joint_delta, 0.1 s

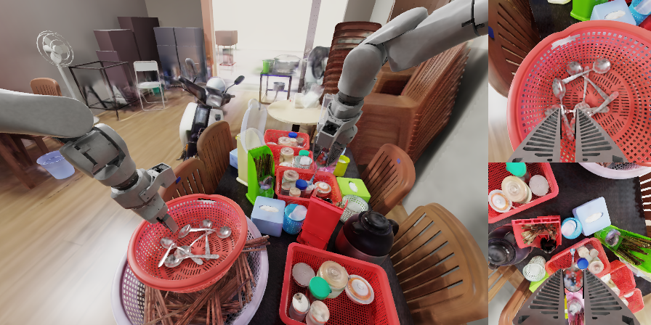R joints 88 -34 -152 -96 18 10 50, 605 -237 363, 28 -4 -96, 61 78 14, 34. L joints -87 67 156 -124 -115 47 19, 429 254 227, 20 -13 -97, -53 -85 1, 25. Base. Camera 53 25 746, 81 1 -58, 1 -100 1

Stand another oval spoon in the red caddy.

R500521498500491488514466 L513485497535466511491501 B500500500
